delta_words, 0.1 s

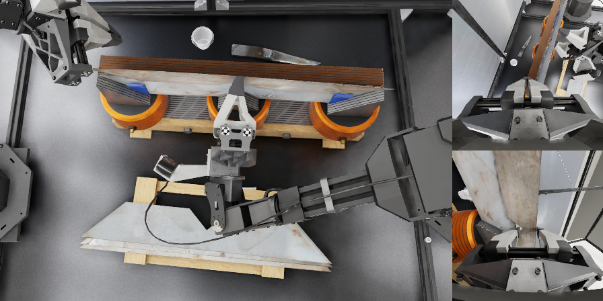R 9 587 263, 7 -25 97, 2 -97 -25, 43. L -176 541 323, 61 75 24, 28 8 -96, 0. Camera 805, -1 97 26, 100 1 0

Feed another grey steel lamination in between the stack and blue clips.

R right 1 down 19 away 2 tipnear 2 tipright 2 close 13 L right 0 tipaway 0
